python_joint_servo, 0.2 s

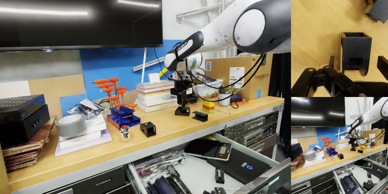R joints -7 52 0 -58 0 109 -52, 765 -99 384, -2 1 -100, -69 72 2, 70. Camera 98 374 652, 91 -34 -23, -36 -93 -7
arm.servo_j([-0.130, 0.901, -0.002, -1.004, 0.007, 1.900, -0.900])
arm.gripper.move(0.070)

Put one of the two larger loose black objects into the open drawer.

arm.servo_j([-0.134, 0.894, -0.002, -1.050, 0.008, 1.955, -0.902])
